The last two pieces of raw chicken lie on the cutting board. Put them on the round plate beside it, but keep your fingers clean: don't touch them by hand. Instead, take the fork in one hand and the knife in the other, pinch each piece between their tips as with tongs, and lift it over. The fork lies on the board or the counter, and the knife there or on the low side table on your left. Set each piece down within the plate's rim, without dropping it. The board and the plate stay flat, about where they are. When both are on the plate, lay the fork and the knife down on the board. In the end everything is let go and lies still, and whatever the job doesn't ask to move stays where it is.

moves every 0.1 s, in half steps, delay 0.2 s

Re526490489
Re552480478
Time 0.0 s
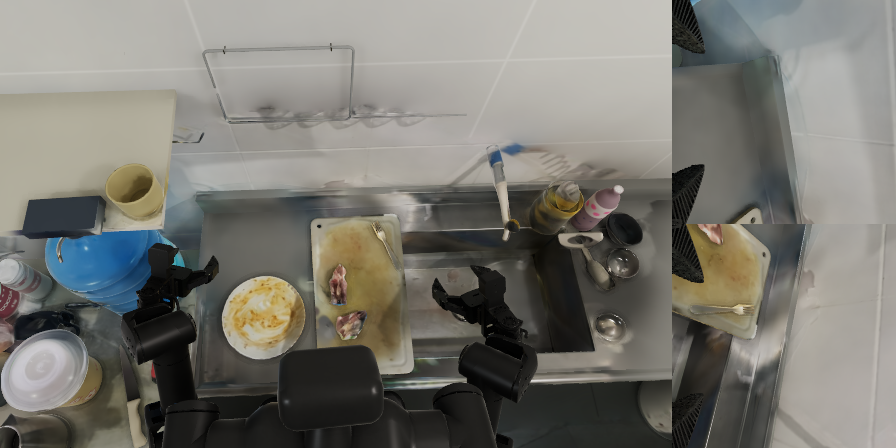C567 R573785347471556578594503533095e572778229 L410794364518561577598499479096e419781246

R507502496e564470473
R510502495e564468473
R510502495e564464475
R511504497e564460475
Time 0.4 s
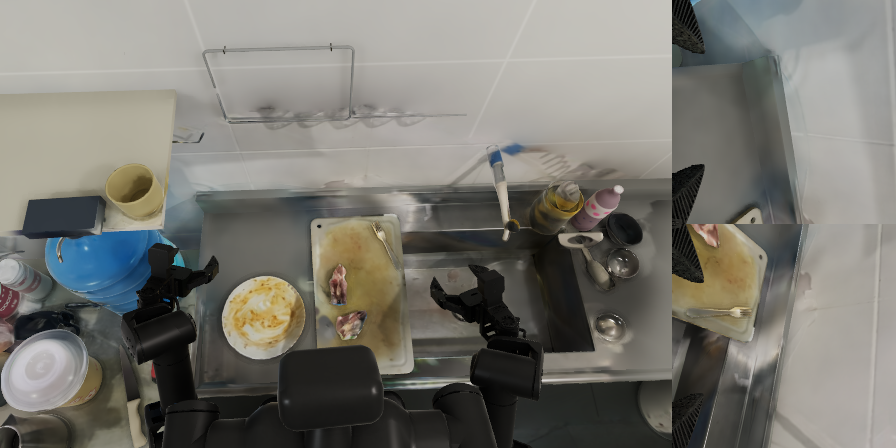C567 R572785348470555578594504533095e580775226 L410794364518561577598499479096e419781246

R520504496497502495500e568452474
R526504497498504493500e572446476
R525502499500504494500e572440476
R521500500499504496500e573434478
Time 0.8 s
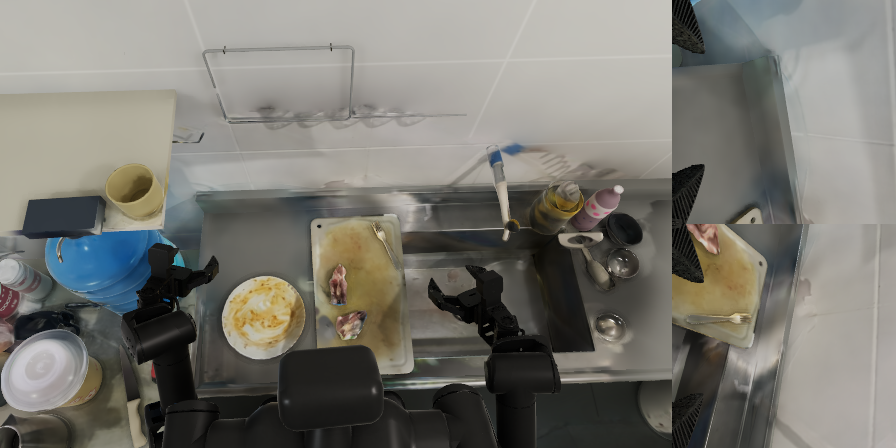C567 R570785347468555577594505535095e590768222 L410794364518561577598499479096e419781246

R513500500
R508498500
R501496502
R501496502
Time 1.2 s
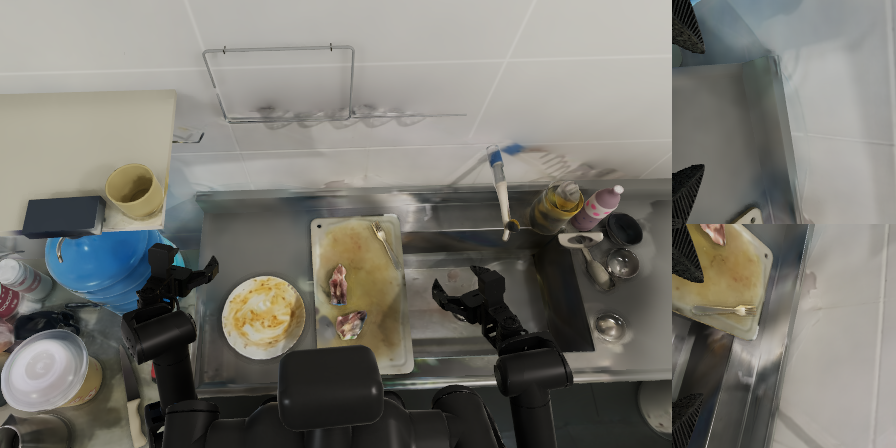C567 R573786347470556577594502534095e598762219 L410794364518561577598499479096e419781246

hold
hold
hold
hold
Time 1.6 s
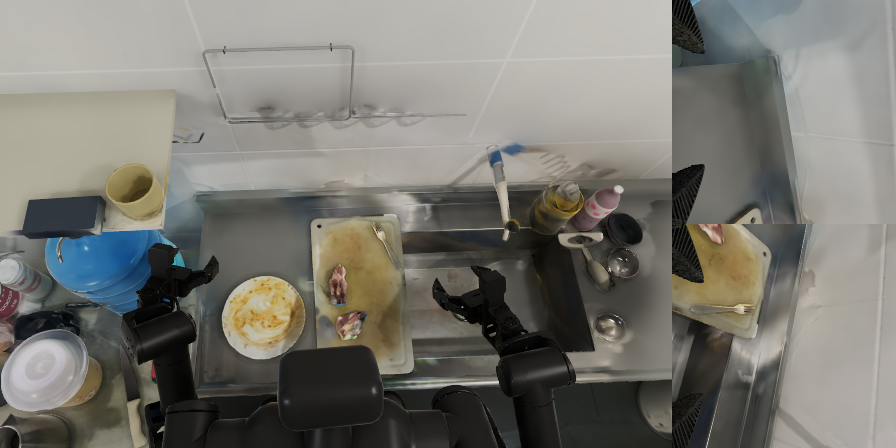C567 R573785347471556578594503533095e600760219 L410794364518561577598499479096e419781246

hold
R486512511502498501460 L495502475500494500472
R475524522501496502460 L490506449500488500472
R467532526501496502460 L483512432498486499476
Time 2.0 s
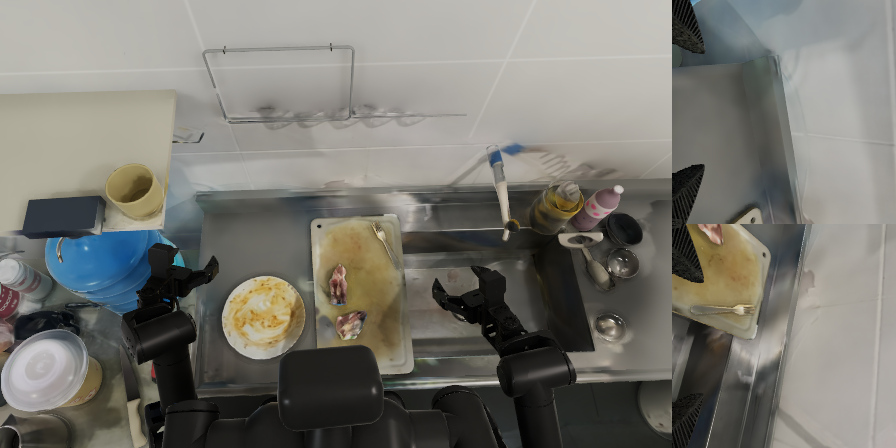C567 R573786348471556578594503533093e600759219 L410794363517561578598499479094e420781244

R470526531504498501464 L478514429498484499489
R469524528502498501480 L476514434498484499500
R472522529502496501490 L476516434498484499500
R474518532504496501500 L468516434498484499500
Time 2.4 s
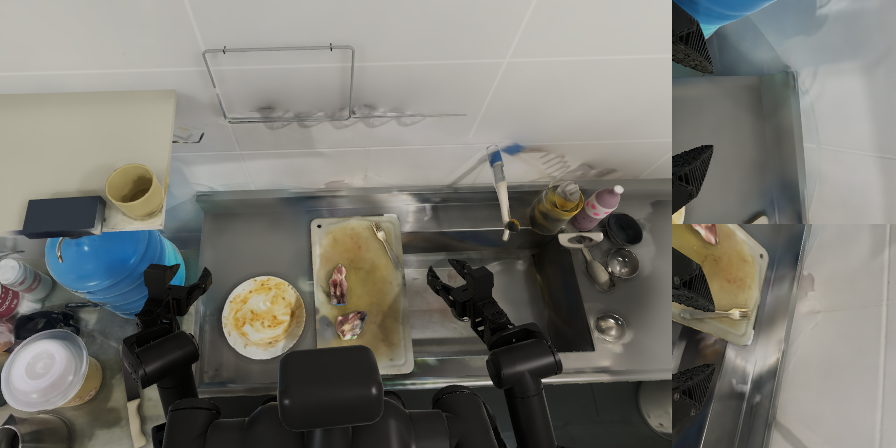C567 R568791352469554578594503535047e600761222 L407796351510561579599499489068e426782234

R474522530504498501500 L466518431498484501500e528486429
R482514520 L478514456499490502500e509488448
R484512518504498501500 L474514453498492501500
R482514526 L467516442498488501500
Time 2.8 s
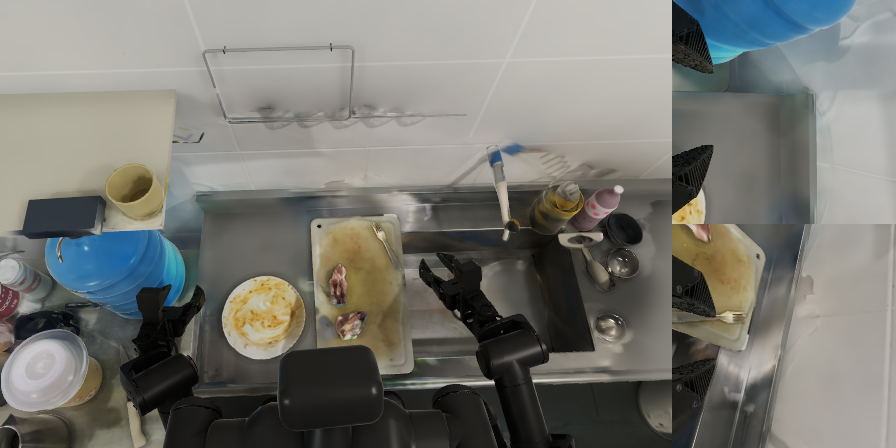C567 R563796358468553579593503536040e600763227 L401798339502562579600499499068e433781222

R476522526504498501500 L465520437498486501500
R477518529 L465524437498488499500
R477522527504498501500 L459524434498488501500
R486510519 L469520451497490503500e487464438
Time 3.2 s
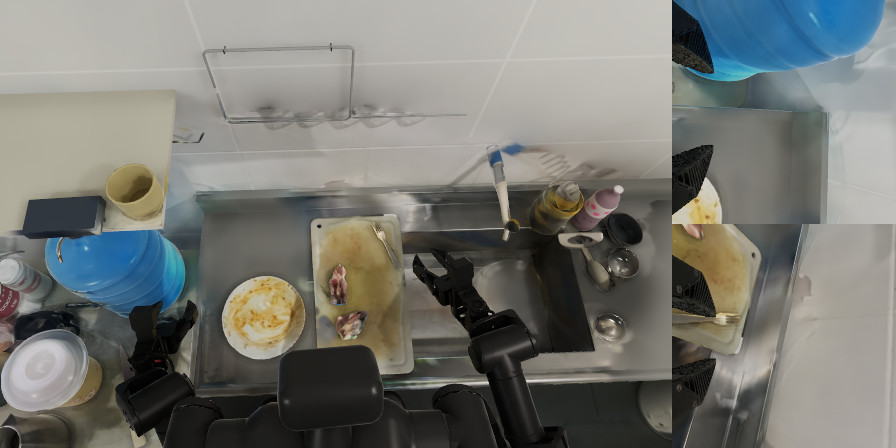C567 R560799362467551580593502537040e599765230 L396801329496562579600499506068e437778212

R485512516 L473522452496490501500e494464444
R480516523502498501500 L467526444498490501500
R484510518 L471522456498492501500
R485512516503498503500 L474526453496492499500
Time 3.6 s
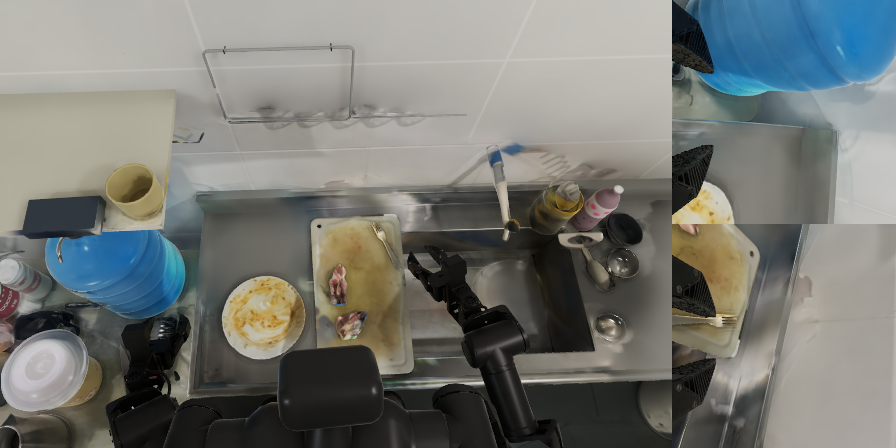C567 R557803366466549580593502538040e598767233 L390804320490562578599500513068e436771200

R481516521 L469524451498492499500e492456450
R483518516 L467528450496492501500
R482512520504498501500 L467528450496492501500
R482516524 L463528449500490500500e497456460
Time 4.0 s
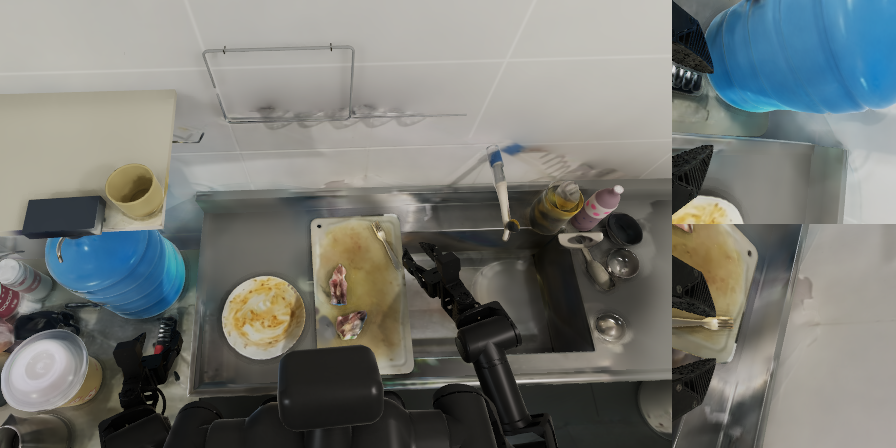C567 R554806370465548580592502539040e597769236 L385809312486562577598499518068e436763191

R479522521 L461534442498488499500e496454459
R479518523504498501500 L460538440496490499500
R479518523 L458536444498490499500
R480522519502498501500 L458536446498488499500e495468475
